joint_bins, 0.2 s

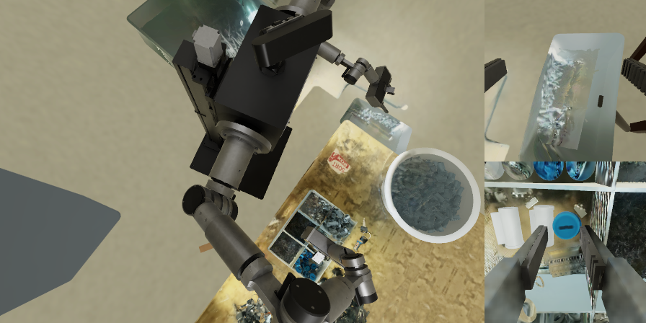R joints 35 73 -62 -92 134 49 141, 445 -348 33, 0 0 -100, -98 22 -1, 26. L joints -80 -87 103 -102 17 45 -21, 603 406 -185, 76 4 -65, 3 -100 -2, 92. Torso joints 621. Base. Head -40 52. Camera 155 -343 972, -7 17 -98, 91 40 0

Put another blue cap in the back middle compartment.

128 128 128 128 128 128 128 96 128 128 128 128 128 128 128 255 128 128 128 128 128 128
